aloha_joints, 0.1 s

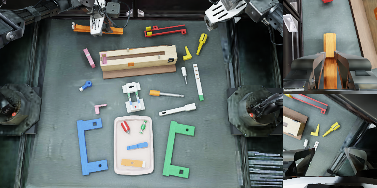R joints -58 -9 13 0 79 3, 274 -290 227, 10 4 -99, 51 -86 2, 61. L joints 53 28 5 -34 45 78, 348 102 46, -3 -49 -87, -100 7 -1, 16. Camera -180 -17 993, 25 -1 -97, 1 -100 1
[0.925, 0.488, 0.095, -0.596, 0.778, 1.368, 0.25, -1.005, -0.156, 0.235, -0.002, 1.383, 0.049, 1.00]

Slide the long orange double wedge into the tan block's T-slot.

[0.915, 0.359, 0.195, -0.595, 0.779, 1.336, 0.00, -1.005, -0.156, 0.235, -0.002, 1.383, 0.049, 1.00]
